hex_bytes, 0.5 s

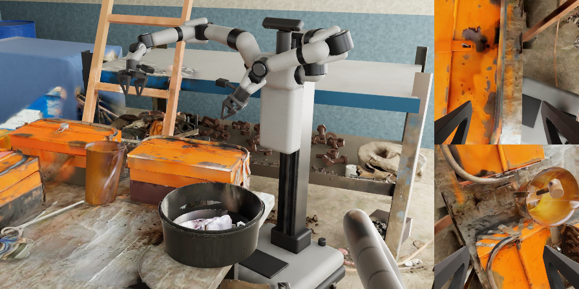R -348 501 1990, 0 93 -38, -61 -30 -74, 69. L 38 551 1854, -53 82 24, 39 -2 92, 69. Camera 887, 0 34 94, 100 0 0

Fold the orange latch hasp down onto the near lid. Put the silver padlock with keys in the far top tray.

8008008008008008003877CF81E8207FA80080A382
